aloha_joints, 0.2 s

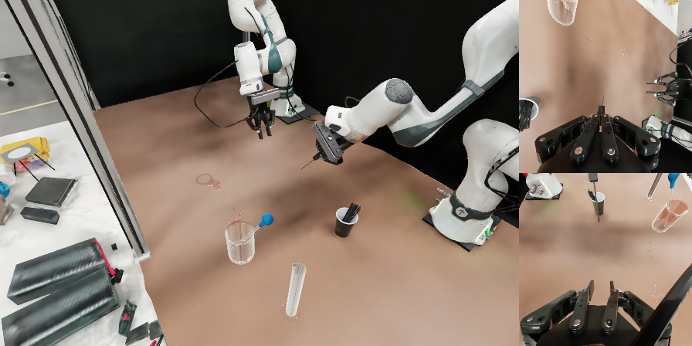R joints -46 30 85 -137 -22 154 -39, 393 -125 189, 0 42 -91, 100 0 0, 36. L joints -15 -14 -27 -146 -56 148 2, 365 154 240, 8 -54 -84, -1 -84 54, 2. Camera 924 659 789, -41 -64 -65, -84 54 0
[-0.258, -0.250, -0.478, -2.554, -0.971, 2.580, 0.038, 0.02, -0.809, 0.529, 1.482, -2.398, -0.388, 2.680, -0.672, 0.41]

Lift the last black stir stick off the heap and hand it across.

[-0.224, -0.356, -0.478, -2.615, -0.853, 2.522, -0.046, 0.00, -0.857, 0.495, 1.534, -2.379, -0.379, 2.594, -0.670, 0.87]
